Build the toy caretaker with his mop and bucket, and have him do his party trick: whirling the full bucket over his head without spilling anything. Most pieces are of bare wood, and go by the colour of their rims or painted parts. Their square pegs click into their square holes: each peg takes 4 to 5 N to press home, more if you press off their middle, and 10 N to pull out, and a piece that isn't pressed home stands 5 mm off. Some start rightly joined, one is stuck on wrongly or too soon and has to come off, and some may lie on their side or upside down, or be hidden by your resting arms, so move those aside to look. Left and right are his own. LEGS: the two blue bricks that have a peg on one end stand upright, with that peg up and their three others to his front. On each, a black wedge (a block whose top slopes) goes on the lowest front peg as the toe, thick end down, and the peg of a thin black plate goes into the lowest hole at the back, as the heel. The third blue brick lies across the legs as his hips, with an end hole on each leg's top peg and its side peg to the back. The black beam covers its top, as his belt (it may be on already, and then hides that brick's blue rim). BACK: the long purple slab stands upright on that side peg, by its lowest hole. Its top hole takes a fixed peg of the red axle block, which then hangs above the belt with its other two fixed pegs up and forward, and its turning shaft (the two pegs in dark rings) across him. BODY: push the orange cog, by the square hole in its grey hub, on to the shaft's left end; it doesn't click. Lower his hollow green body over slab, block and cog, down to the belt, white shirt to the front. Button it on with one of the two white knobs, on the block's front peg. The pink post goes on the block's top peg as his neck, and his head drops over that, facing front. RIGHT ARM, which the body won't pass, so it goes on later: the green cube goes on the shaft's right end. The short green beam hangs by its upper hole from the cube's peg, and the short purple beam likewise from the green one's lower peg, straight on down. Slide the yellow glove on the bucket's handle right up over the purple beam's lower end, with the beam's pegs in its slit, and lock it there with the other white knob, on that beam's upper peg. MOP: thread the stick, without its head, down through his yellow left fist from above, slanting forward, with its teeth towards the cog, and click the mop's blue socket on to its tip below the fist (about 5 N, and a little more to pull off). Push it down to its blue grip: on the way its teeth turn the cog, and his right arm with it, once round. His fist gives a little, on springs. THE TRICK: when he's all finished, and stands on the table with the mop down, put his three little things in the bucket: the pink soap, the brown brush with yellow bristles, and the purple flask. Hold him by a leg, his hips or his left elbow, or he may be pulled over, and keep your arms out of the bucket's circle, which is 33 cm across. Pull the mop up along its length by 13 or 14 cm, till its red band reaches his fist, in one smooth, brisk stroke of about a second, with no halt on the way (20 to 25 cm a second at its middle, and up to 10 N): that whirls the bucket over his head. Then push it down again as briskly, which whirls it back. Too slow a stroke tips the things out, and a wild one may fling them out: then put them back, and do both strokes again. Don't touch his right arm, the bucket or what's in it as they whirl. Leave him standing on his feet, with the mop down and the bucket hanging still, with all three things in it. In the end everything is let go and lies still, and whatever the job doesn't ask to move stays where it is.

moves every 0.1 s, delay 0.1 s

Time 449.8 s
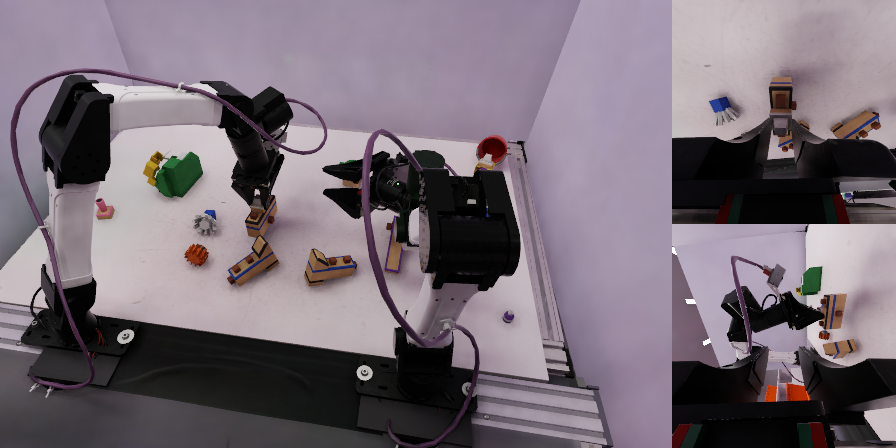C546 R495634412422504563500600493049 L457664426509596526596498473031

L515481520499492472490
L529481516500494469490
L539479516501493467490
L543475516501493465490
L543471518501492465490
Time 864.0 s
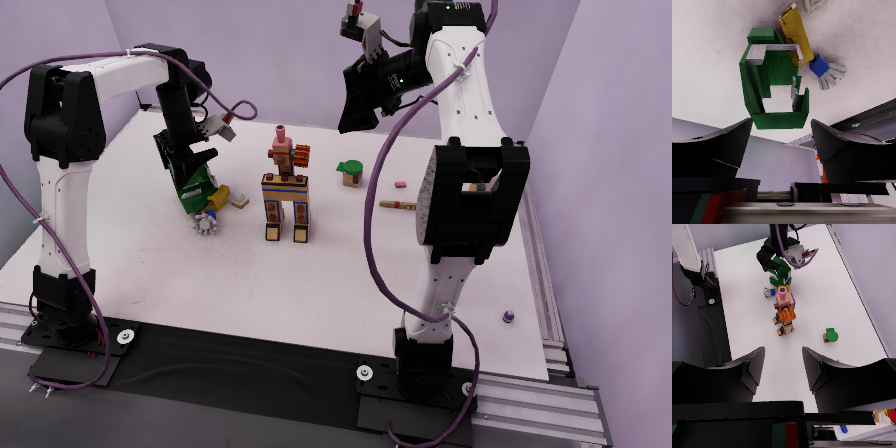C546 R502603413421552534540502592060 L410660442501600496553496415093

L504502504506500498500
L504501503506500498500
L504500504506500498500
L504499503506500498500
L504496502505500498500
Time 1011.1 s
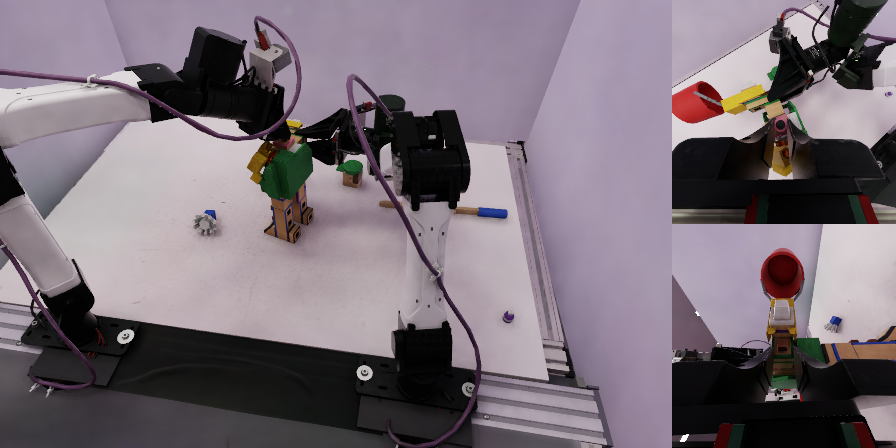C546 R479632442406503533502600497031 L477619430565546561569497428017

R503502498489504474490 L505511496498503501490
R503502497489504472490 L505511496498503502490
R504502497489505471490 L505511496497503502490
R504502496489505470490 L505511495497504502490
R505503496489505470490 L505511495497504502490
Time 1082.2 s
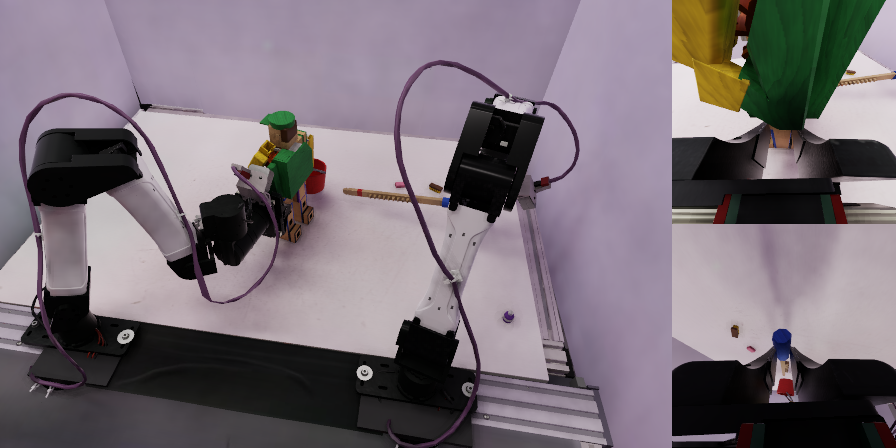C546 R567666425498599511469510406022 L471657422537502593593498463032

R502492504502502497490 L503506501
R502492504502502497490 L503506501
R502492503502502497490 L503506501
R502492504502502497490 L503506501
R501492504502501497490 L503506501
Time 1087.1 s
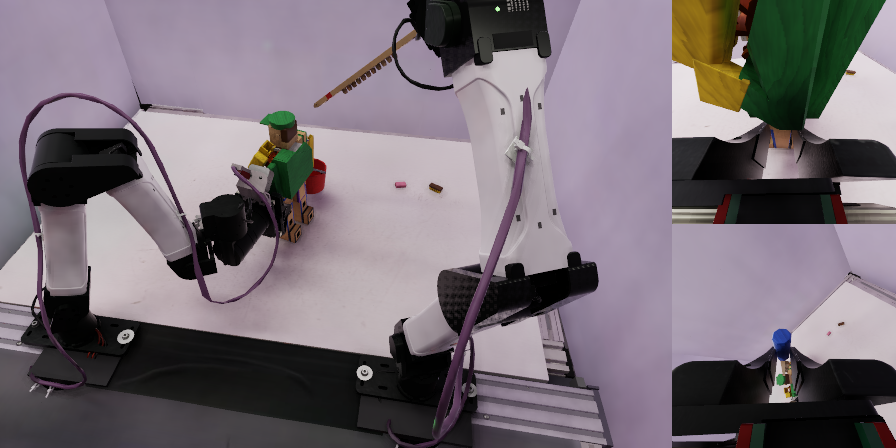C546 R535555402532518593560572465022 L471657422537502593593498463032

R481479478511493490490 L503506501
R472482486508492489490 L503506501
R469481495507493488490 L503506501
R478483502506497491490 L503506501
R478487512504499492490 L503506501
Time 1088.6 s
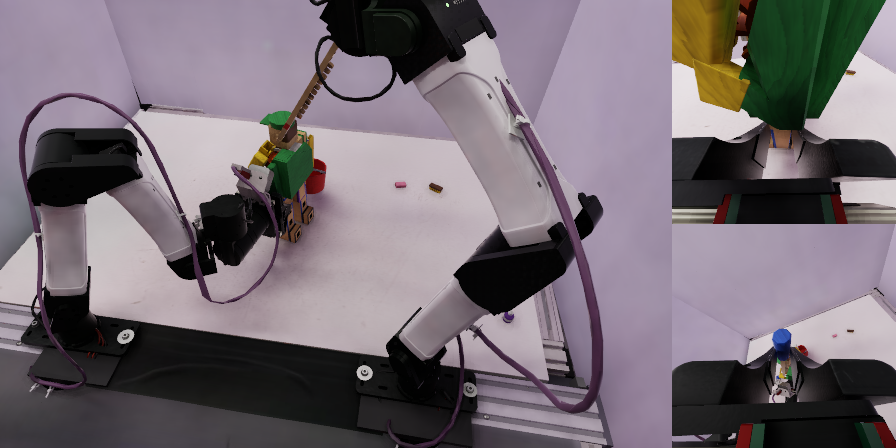C546 R506555402512512598585549483022 L471657422537502593593498463032

R493501506504502502490 L503506501
R492502505504502503490 L503506501
R494500504505502504490 L503506501
R496496502506502505490 L503506501
R497494501506502505490 L503506501
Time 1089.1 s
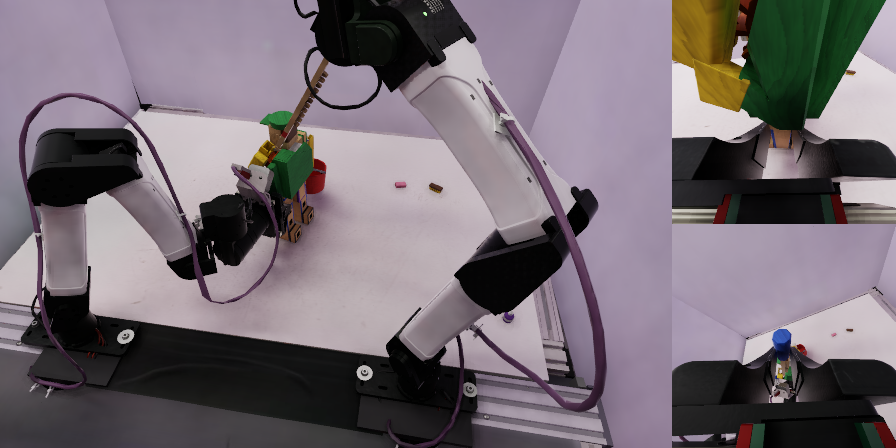C546 R503560404513514598587547482022 L471657422537502593593498463032

R499491500506502505490 L503506501
R499490499506502505490 L503506501
R500490499505502505490 L503506501
R501491499505502504490 L503506501
R501491499505502504490 L503506501
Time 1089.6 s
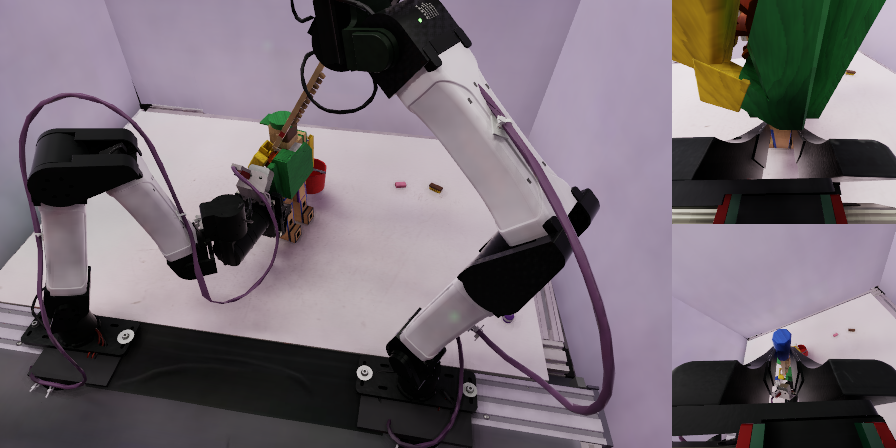C546 R502560404513513598586548482022 L471657422537502593593498463032

R501491499505502504490 L503507501
R501491499505501504490 L503506501
R501491499504501504490 L503506501
R501491499504501504490 L503506501
R500491500504501504490 L503506501
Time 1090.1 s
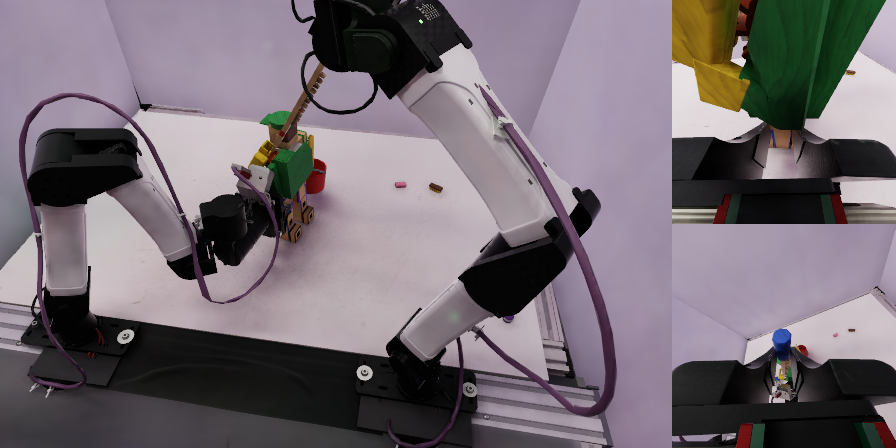C546 R503560404513512598586548482022 L471657422537502593593498463032

R500491500504501504490 L503506501
R500491500504501504490 L503506501
R500491500504501504490 L503506501
R500491500504501504490 L503506501
R500492500504501504490 L503506501
R501493499504501503490 L503506501
R501496499502501502490 L503506501
R501498499 L503506501
L503506501
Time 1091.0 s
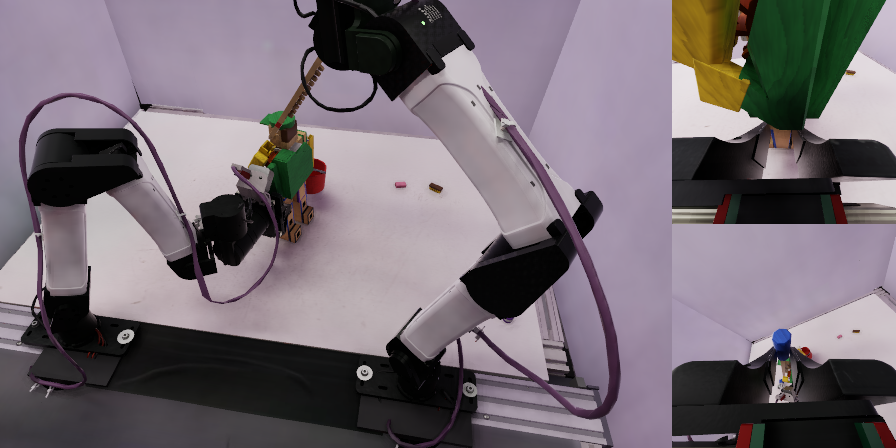C546 R503558404514510599584552483022 L471657422537502593593498463032

L503506501
L503506501
R499503501501499499490 L503506501
R499506501502498499490 L503506501
R498509502503497499490 L503506501
R499507502502497499490 L503506501
R497503503502497500490 L503506501
R495503504502497501490 L503506501
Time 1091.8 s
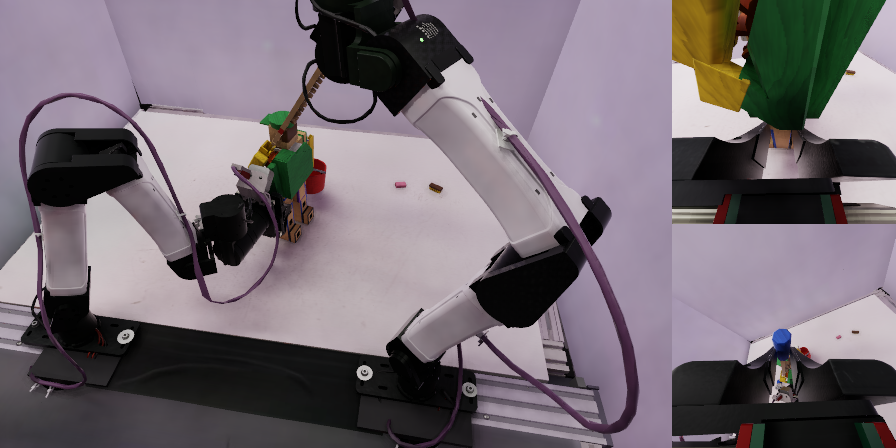C546 R503560404513508599585551485022 L471657422537502593593498463032

R494507505 L503507501
R496507504 L503506501
R497503503 L503506501
R499501502 L503506501
L503506501
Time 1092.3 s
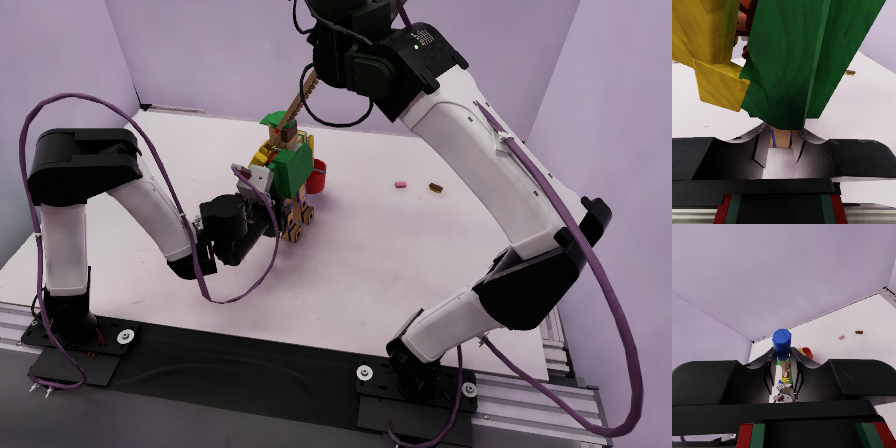C546 R502561405512507599584552486022 L471657422537502593593498463032

R499502501 L503506501
R499502501 L503506501
R499502502 L503506501
R499503502 L503506501
R499503502 L503506501
R499502502 L503506501
R499503501 L503506501
R499503501 L503506501
R499503502 L503506501
R499503502 L503506501
R499503501 L503506501
R499503501 L503506501
R499503502 L503506501
R499503502 L503506501
R499503501 L503506501
R499503501 L503506501
R499503502 L503506501
R499503502 L503506501
R499503501 L503506501
R499503501 L503506501
R499503501 L503506501
R500504503499498498490 L503506501
R500506504499497497490 L503506501
R500506504499497498490 L503506501
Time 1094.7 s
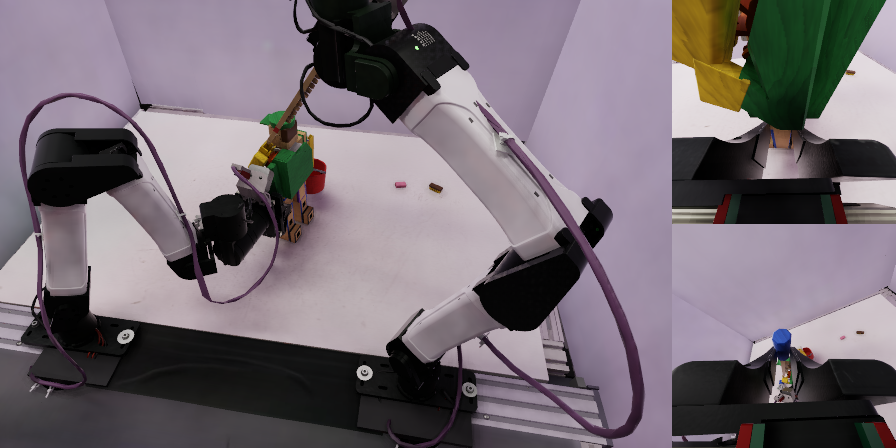C546 R502562405512507599585551486022 L471657422537502593593498463032

R499505503499497498490 L503506501
R498502501 L503506501
R498501501 L503506501
L503506501
L503506501
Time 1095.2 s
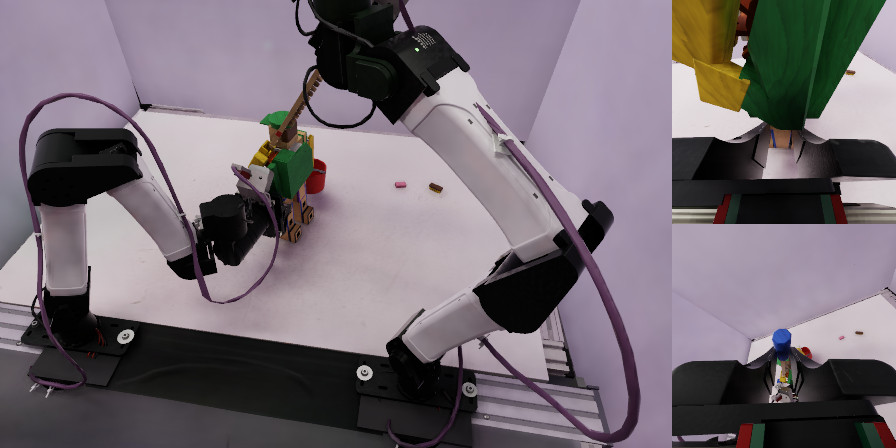C546 R502563406510508599586550487022 L471657422537502593593498463032

L503506501
L503506501
L503506501
L503506501
L503506501
L503506501
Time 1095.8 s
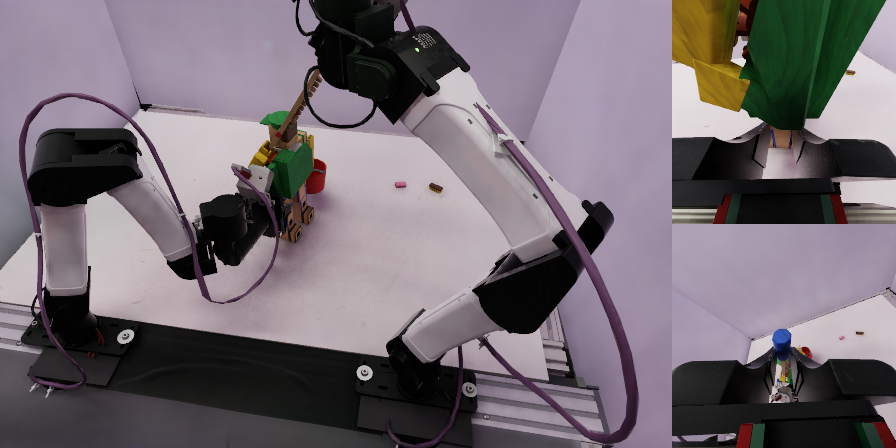C546 R501563406509508599586550488022 L471657422537502593593498463032

L503506501
L503506501
R501501500501501501490 L503506501
R501503499501502502490 L503506501
R499505500 L503506501
R498505501 L503506501
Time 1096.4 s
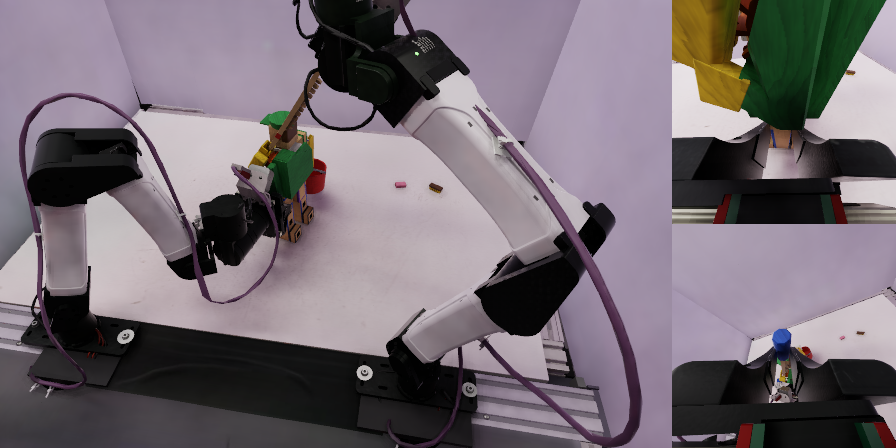C546 R501564406509508599586550488022 L471657422537502593593498463032

R496507502 L503506501
R495509503 L503506501
R495509503 L503506501
R495508502 L503506501
R494509502 L503506501
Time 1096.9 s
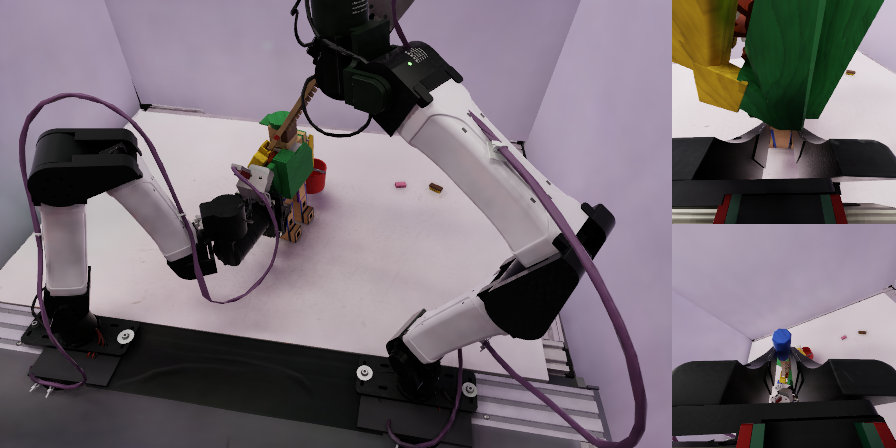C546 R501566407510507599585551488022 L471657422537502593593498463032

R492511503 L503506501
R490513504 L503506501
R490512503 L503506501
R489512503 L503506501
R489511502497499498490 L503506501
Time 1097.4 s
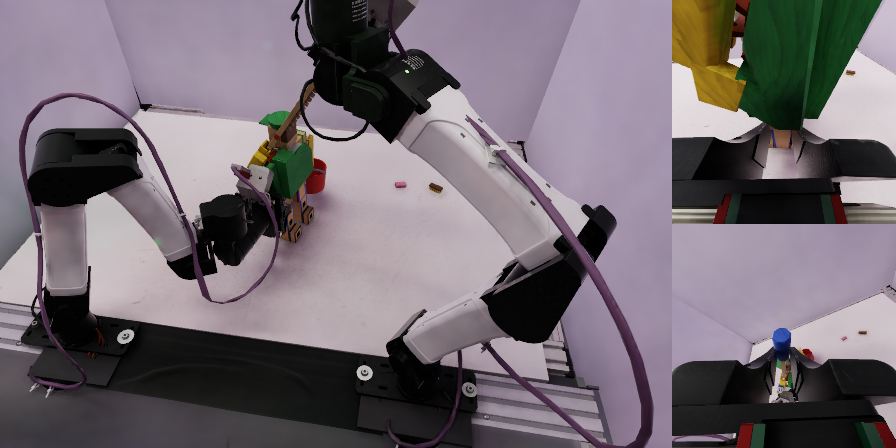C546 R502566407513505599584553487022 L471657422537502593593497463032

R489511502497498498490 L503506501
R489511502497498498490 L503506501
R489510501497498498490 L503506501
R489511502497498498490 L503506501
R489511502497498498490 L503506501
R489511502497498498490 L503506501
R489511502497498498490 L503506501
R489511502497498498490 L503506501
R489511502497498498490 L503506501
R489511502497498498490 L503506501
R489511502497498498490 L503506501
R491510502497498498490 L503506501
R492508501497498499490 L503506501
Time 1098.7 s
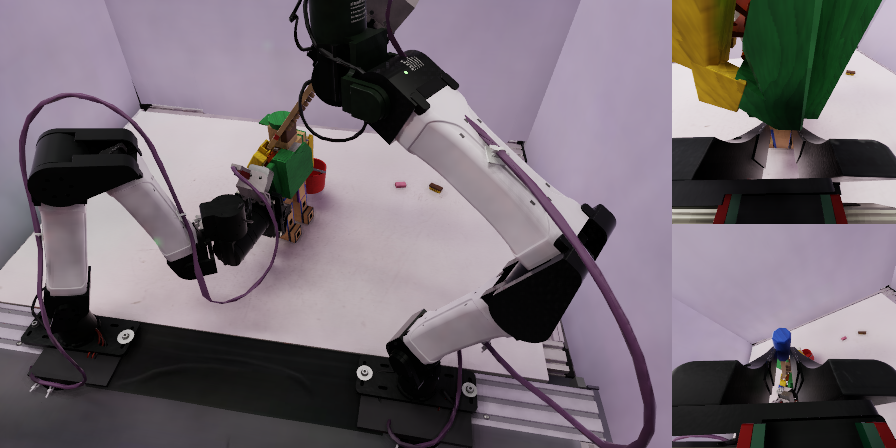C546 R502566407514504599584553486022 L471657422537502593593497463032

R493508501497498499490 L503506501
R493508501497498499490 L503506501
R493508501497498498490 L503507501
R493508501497498499490 L503506501
R493508501497498499490 L503506501
R493508501497498499490 L503506501
R493508501497498499490 L503506501
R493508501497498499490 L503506501
R493508501497497498490 L503506501
R497500499497497498490 L503506501
R502491497497498498490 L503506501
R504486495498497498490 L503506501
R506483493498498499490 L503506501
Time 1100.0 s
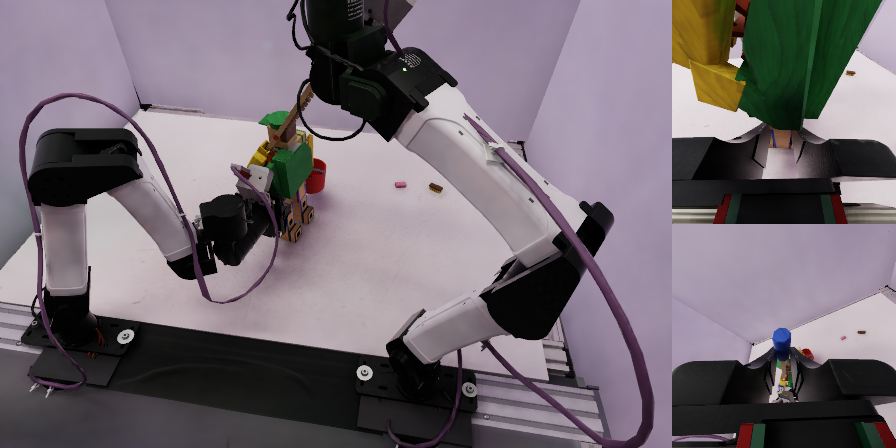C546 R501566407514506599584552485022 L471657422537502593593497463032

R507487492 L503507501
R507489493 L503506501
R506490494 L503506501
R506490494 L503506501
R506490495 L503506501
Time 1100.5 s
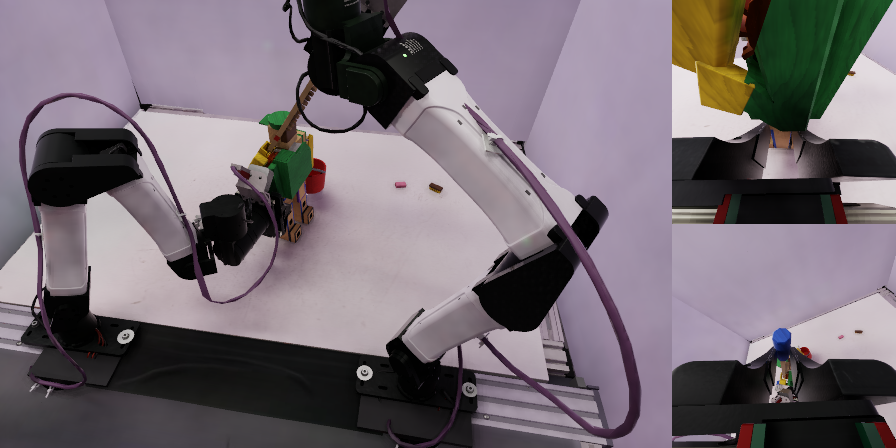C546 R501565407513508599585550485022 L471657422537502593593497463032

R506490495 L503506501
R506490495 L503506501
R506490495 L503506501
R506490495 L503506501
R506490495 L503507501
R506491496 L503506501
R505492497 L503506501
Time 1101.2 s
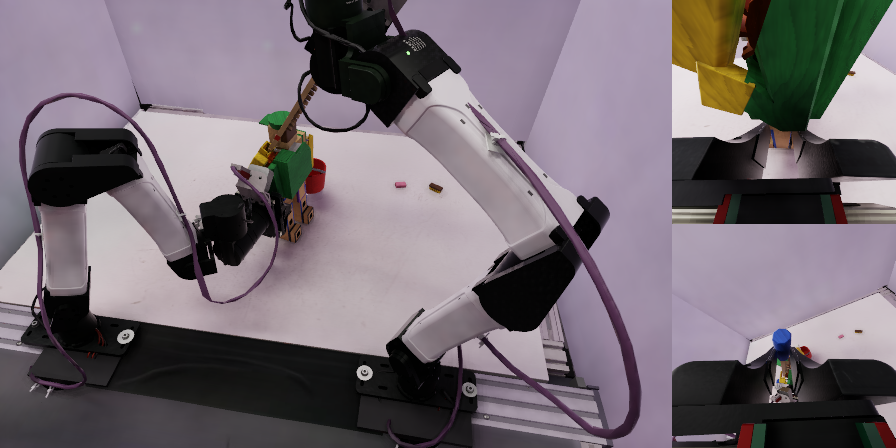C546 R501564406512509599586550486022 L471657422537502593593497463032

R504494498 L503506501
R505494498 L503506501
R506493499 L503506501
R506493499 L503506501
R506493499 L503506501
R505494498 L503506501
R505494499 L503506501
R506494499502502501490 L503506501
R506494499 L503506501
R506494499 L503506501
R506494499502502502490 L503506501
R506494499502502502490 L503506501
R505494499 L503506501
R503497499 L503506501
R501499499 L503506501
R501501499 L503506501
R500504500 L503506501
R498506501 L503506501
R498506502 L503507501
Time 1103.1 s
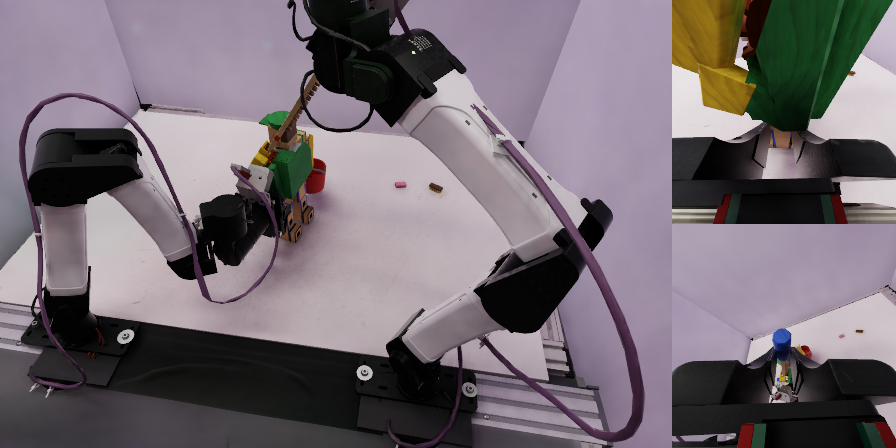C546 R501564405510508599585550487022 L471657422537502593593497463032

R497505502 L503506501
R498504502 L503507501
R498503502 L503506501
R499503502 L503506501
R499503502 L503506501
R499503502 L503506501
R499503502 L503506501
R499503502 L503506501
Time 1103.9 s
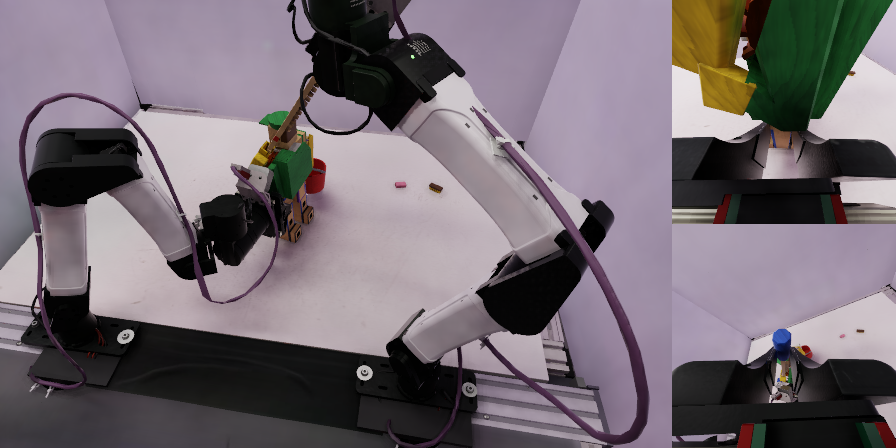C546 R501565405510508599585551487022 L471657422537502593593497463032

R499503501 L503506501
L503506501
L503506501
R502499500 L503506501
R502499500 L503506501
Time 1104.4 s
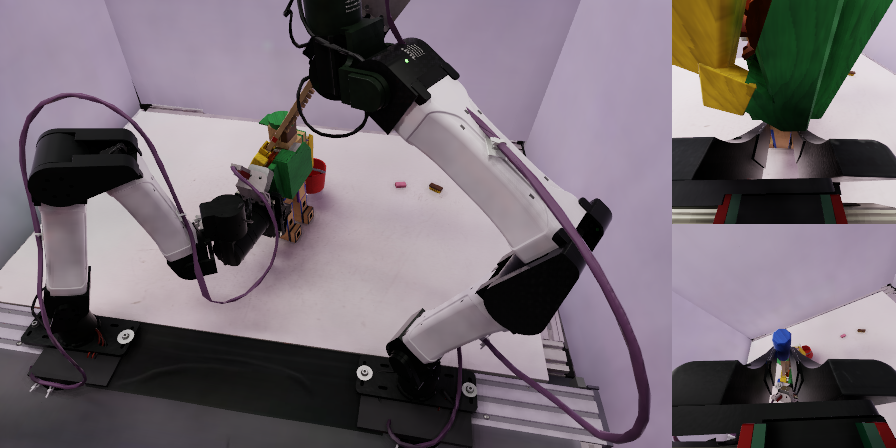C546 R500566406511508599585551487022 L471657422537502593593497463032

R502499499 L503506501
R502499500 L503506501
R502499500 L503506501
R502499499 L503506501
R502499499 L503506501
R502499500 L503506501
R502499500 L503506501
R502499500 L503507501
R502499500 L503507501
R502499500 L503506501
R502499500 L503506501
R500502501 L503506501
R498505502 L503506501
R495510503 L503506501
R493513504 L503506501
R491516504 L503506501
R491516504 L503506501
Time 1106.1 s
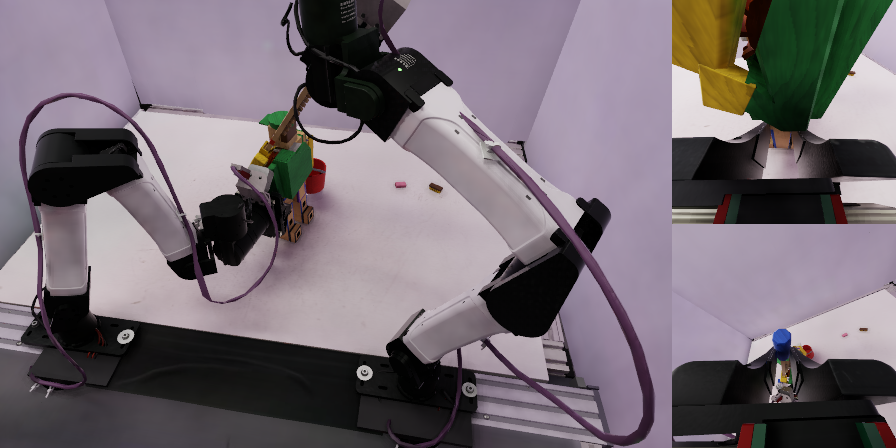C546 R498569407511507599585552487022 L471657422537502593593497463032

R493512503 L503506501
R493511503 L503506501
R494510503 L503506501
R494510503 L503506501
R494509503 L503506501
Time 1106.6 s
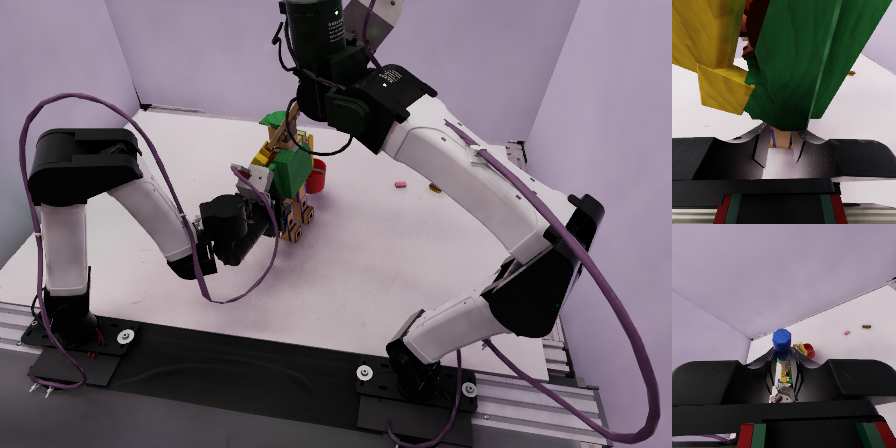C546 R496574408511507599584552487022 L471657422537502593593497463032

R494508502 L503506501
R494508502 L503506501
R494508503 L503506501
R495507502 L503506501
R496505502 L503506501
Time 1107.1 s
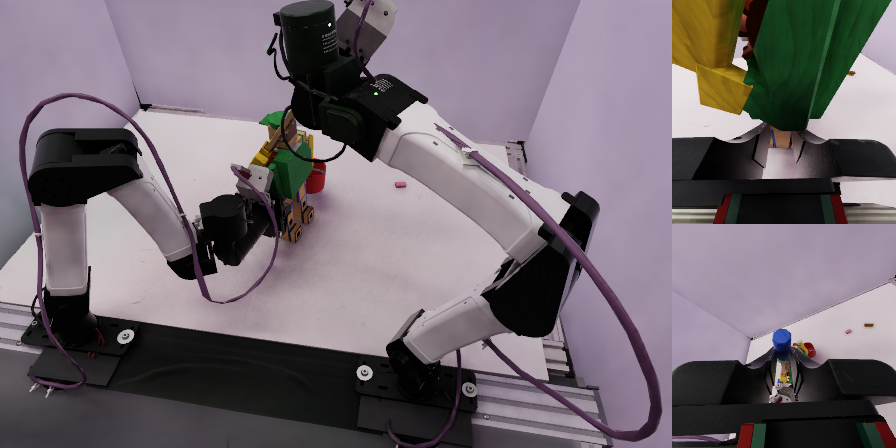C546 R494577408511507599584552487022 L471657422537502593593497463032

R497503501 L503506501
R498502501 L503506501
R498502501 L503506501
R498502501 L503506501
R498502501 L503506501
R498502501 L503506501
R498502501 L503506501
R498502501 L503506501
R498502501 L503506501
R498502501 L503506501
R498502501 L503506501
R498502501 L503506501
R498502501 L503506501
R498502501 L503506501
L503507501
L503506501
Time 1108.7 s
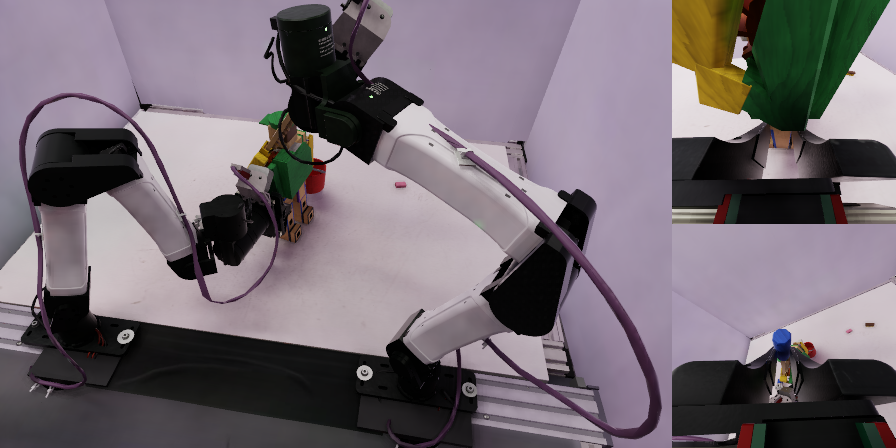C546 R493578409511507599585552487022 L471657422537502593593497463032

L503506501
L503506501
L503506501
R498504501 L503506501
R496508502 L503506501
R493512504 L503506501
R492514504 L503507501
R492515504 L503506501
R492515504 L503506501
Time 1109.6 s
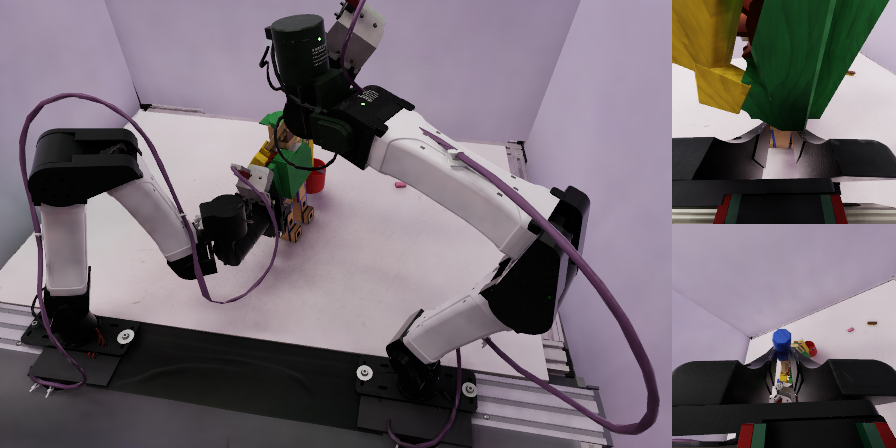C546 R491582410511507599585551487022 L471657422537502593593497463032

R493513504 L503506501
R494511503 L503506501
R495510503 L503506501
R495510502 L503506501
R495511503 L503506501
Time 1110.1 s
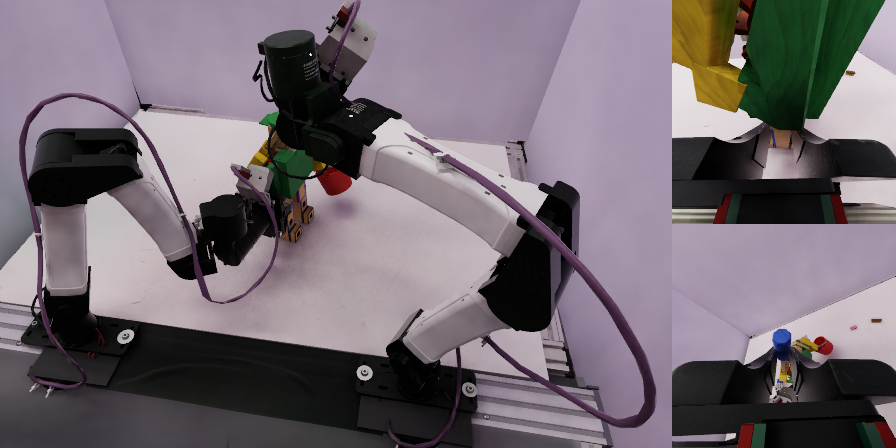C546 R489585411511507599585552487022 L471657422537502593593497463032

R494511503 L503506501
R495510503 L503506501
R496508502 L503506501
R498506501 L503506501
R498505501 L503506501
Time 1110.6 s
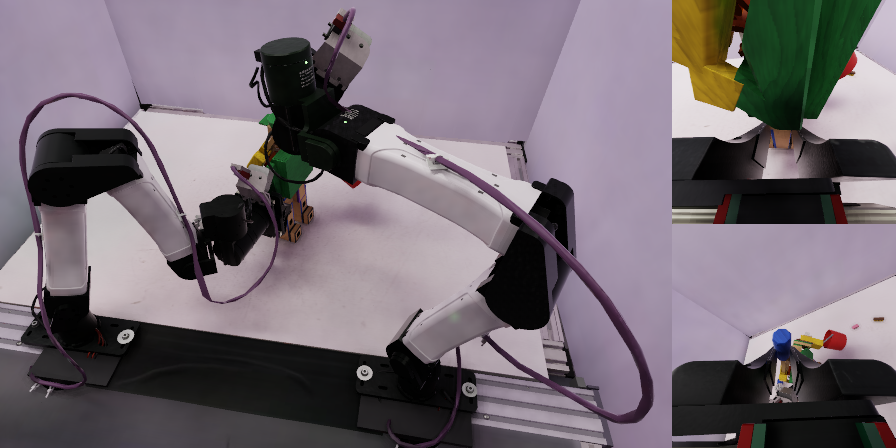C546 R488587411511506599584552487022 L471657422537502593593497463032

R498505501 L503506501
R498505501 L503506501
R498505501 L503506501
R498505501 L503506501
R498505501 L503506501
R499505501 L503506501
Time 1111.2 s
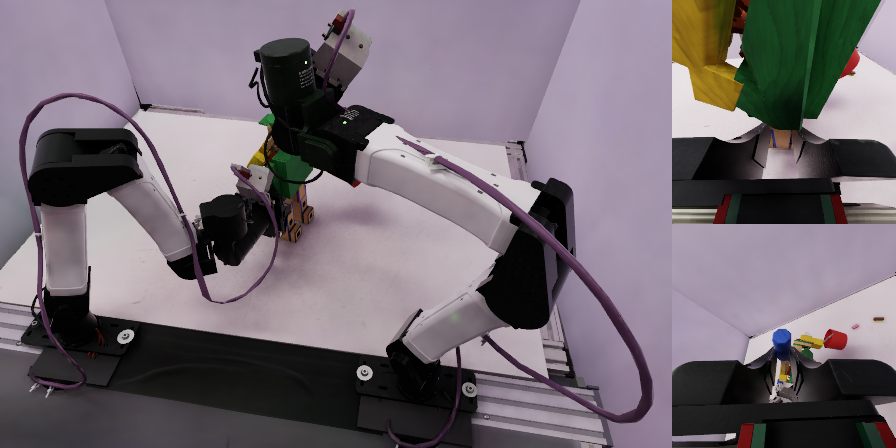C546 R488587412511506599584552487022 L471657422537502593593497463032

R499504500 L503507501
R500503500 L503506501
R500503500 L503506501
R500503500 L503506501
R500503500 L503507501
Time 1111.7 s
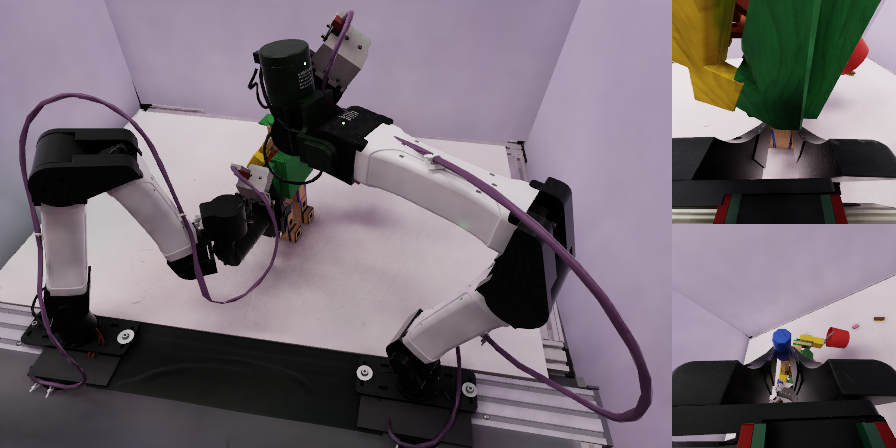C546 R488588412512506599584552487022 L471657422537501593593497463032

R500503500 L503507501
R500503500 L503506501
R500503500 L503506501
R500503500 L503506501
R500503500 L503506501
R500503500 L503506501
R500503500 L503507501
R500502500 L503506501
R500502500 L503506501
L503506501
L503506501
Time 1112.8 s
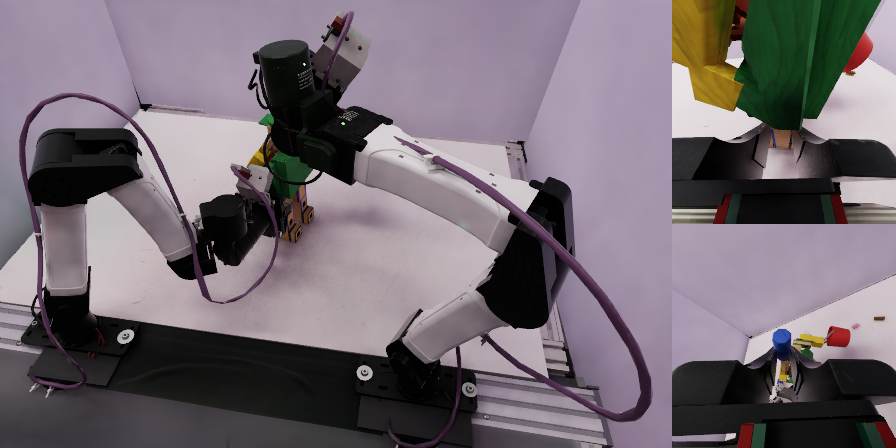C546 R487588412512507599584552487022 L471657422537501593593497463032

L503506501
R498506501 L503506501
R496509502 L503506501
R493514503 L503506501
R492516504 L503506501
R493512503 L503506501
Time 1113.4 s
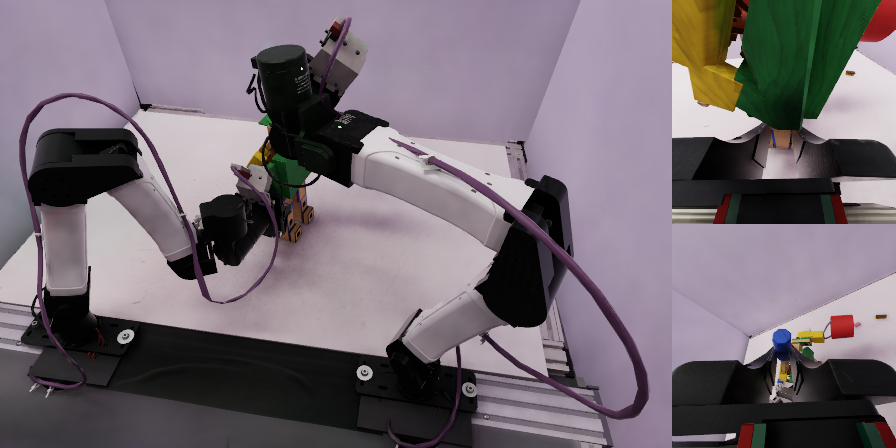C546 R486590412512507599584553486022 L471657422537501593593497463032

R494510502 L503507501
R495508501 L503506501
R494509501 L503506501
R494509501 L503506501
R494509501 L503506501
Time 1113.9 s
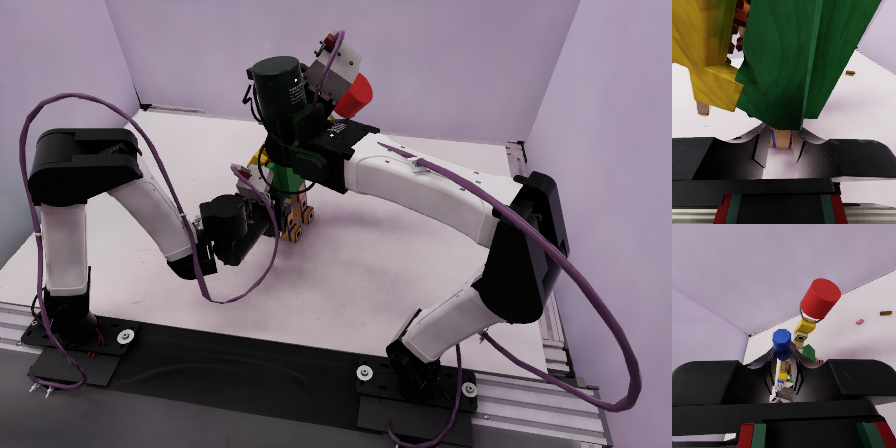C546 R484594413511507599584553487022 L471657422537501593593497463032

R495508501 L503507501
R497505501 L503506501
L503506501
R502497500 L503506501
R504493499 L503506501
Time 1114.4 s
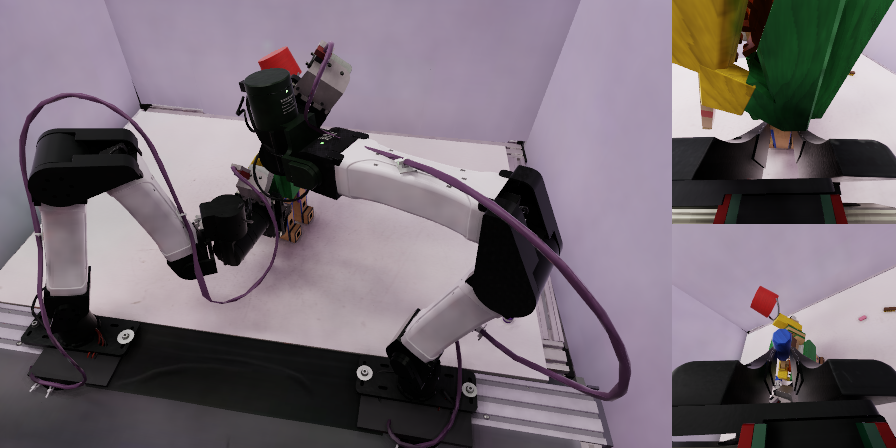C546 R481599414510509599585551487022 L471657422537501593593497463032

R504492499 L503506501
R504492498 L502506501
R504492498 L503506501
R504492499 L503506501
R505492499 L503506501
R505492499 L503506501
R504492498 L503506501
R504492499 L502506501
R505492499 L503506501
R505492499 L503506501
R504492499 L503506501
R504492499 L503506501
R504492498 L502506501
R505492498 L502506501
R505492499 L503506501
R505492499 L503506501
R505492499 L503506501
R505492498 L503506501
R505492498 L503506501
R504492499 L503506501
R505492499 L503506501
R505492499 L502506501
R504492498 L502502500500500501490
R504492498 L501498499500500500490
R505492499 L501498499500500500531
R505492499 L501498499500500500531
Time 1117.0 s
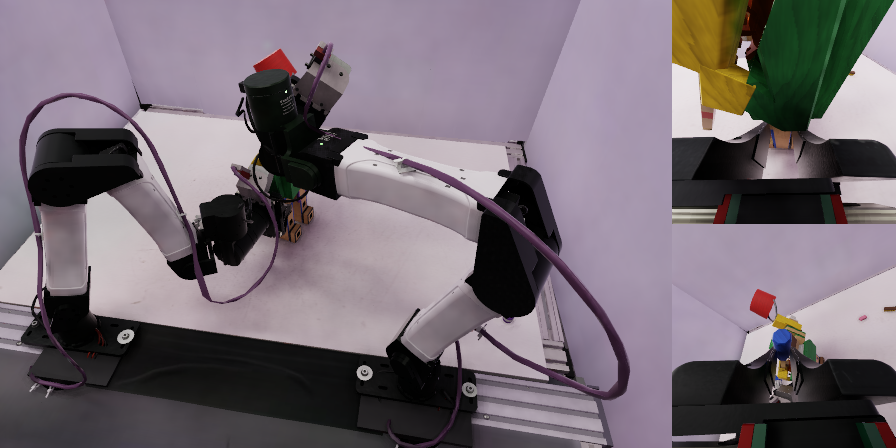C546 R481599414510509599585551487022 L471657422538501593593496462035

R504492499 L499498500500499501527
R504491499 L497499501501498503500
R504491499 L498497502
R504491499 L499493502
R504491499 L499491503
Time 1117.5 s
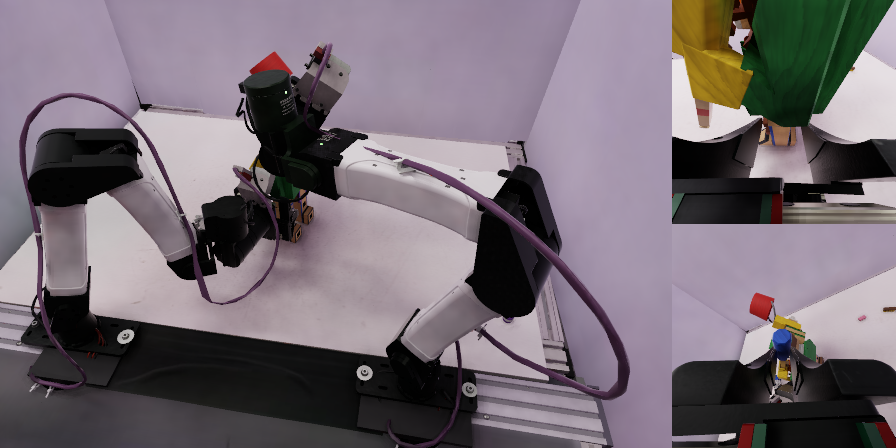C546 R481600414510509599585551487022 L472659421538504592592497462062

R504491499 L499491502
R504491499 L499491502502499499500
R504491499 L498491498
R504492499 L497490495502499499500
R504492499 L495488490503499498500
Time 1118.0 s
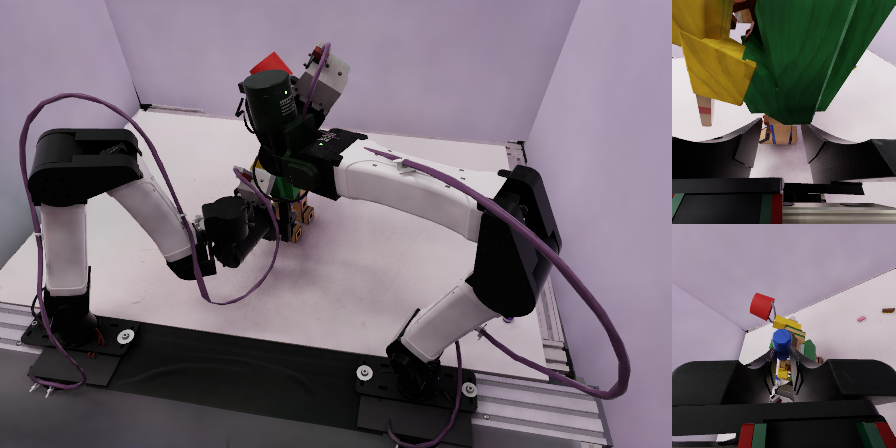C546 R481599414510509599586550487022 L471660421538505592592498462062

R504492499 L494485487503498497500
R504493500 L489481476502498496490
R504493500 L483476469500497495490
R504493500 L485474477500497494492
R504493500 L479476481494495496500
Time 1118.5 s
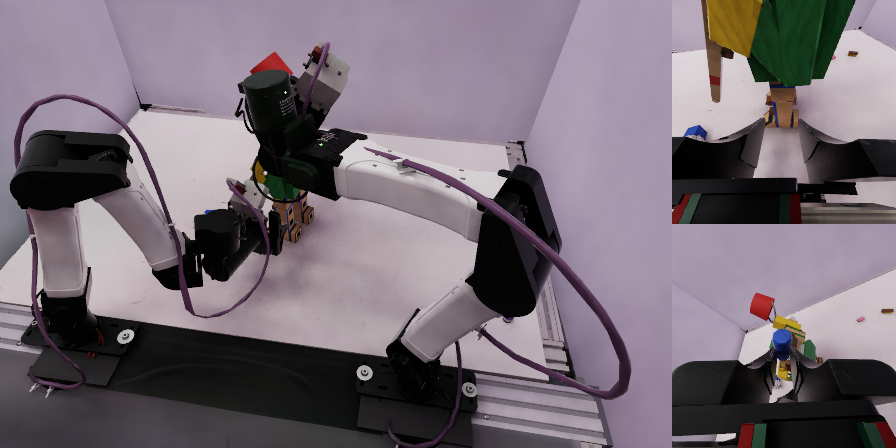C546 R481599414510509599586549487022 L466660411539508592592500461052

R504493500 L473483485489494499500
R504493500 L465489484483494503500
R503493500 L463493486479494505500
R501494500502500503490 L463503491476494509500
R500494499502500503490 L467507495474495511500
